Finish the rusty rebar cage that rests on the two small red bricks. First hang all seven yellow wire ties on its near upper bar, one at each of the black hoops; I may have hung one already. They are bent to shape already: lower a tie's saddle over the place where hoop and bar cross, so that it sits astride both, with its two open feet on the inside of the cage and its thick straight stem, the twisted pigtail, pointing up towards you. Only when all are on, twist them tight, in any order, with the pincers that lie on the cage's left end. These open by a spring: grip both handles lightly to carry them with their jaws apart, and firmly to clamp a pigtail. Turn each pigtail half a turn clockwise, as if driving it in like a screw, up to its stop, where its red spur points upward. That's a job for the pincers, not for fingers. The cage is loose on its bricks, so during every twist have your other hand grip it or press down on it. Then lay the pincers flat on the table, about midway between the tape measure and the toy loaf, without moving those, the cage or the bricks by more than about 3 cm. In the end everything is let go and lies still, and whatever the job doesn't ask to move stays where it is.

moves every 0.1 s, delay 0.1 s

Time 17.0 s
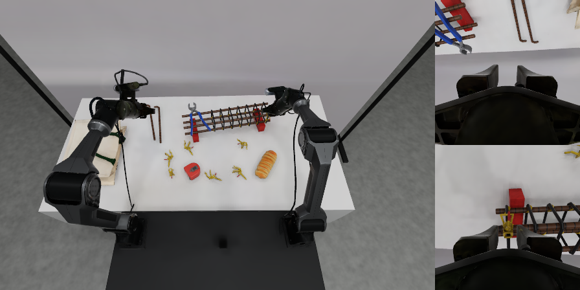C559 R567714418488593534402495481025 L429672390505579561401499511026

R504462486 L500500497
R492474486502493498500 L500499498
R480489485502486497500
R469502482502480495533
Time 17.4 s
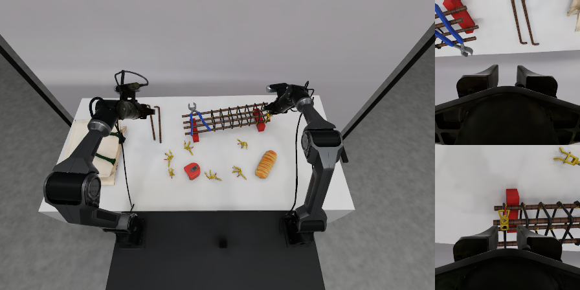C559 R566707413487593533403496476025 L429673389506580560401499511026

R461506482502478495533
R471501489503484497520
R473499489504485498500
R471500486504484498500
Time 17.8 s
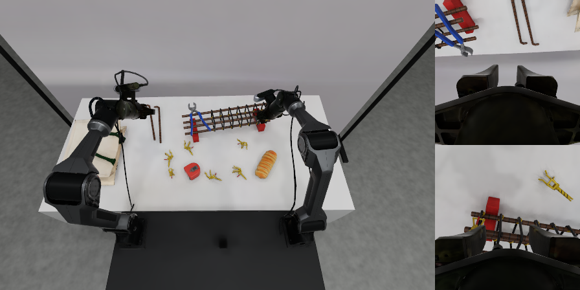C559 R555711407484594530411499455057 L429672389506580560401499511026

R477499488504486498500
R473501486503485498500
R469502483503483498500
R474501486503486498500
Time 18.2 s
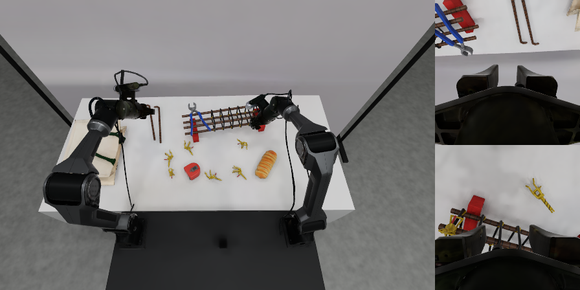C559 R547713401481594528420501441057 L429672389506580560401499511026

R473502484503485498500
R470503482503484498500
R475502484503486498500
R473503482503485498500
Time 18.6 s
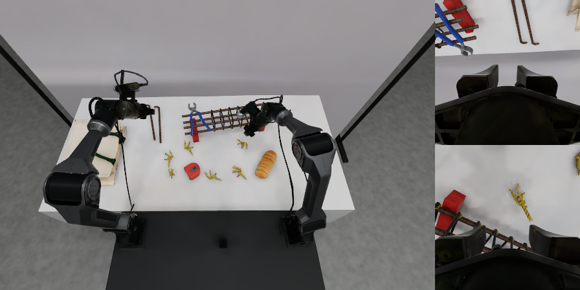C559 R540716396479595525430503429058 L429672389506580560401499511026

R470504480503484498500
R475502484503486499500
R473503482503485499500
R471505479503483498500
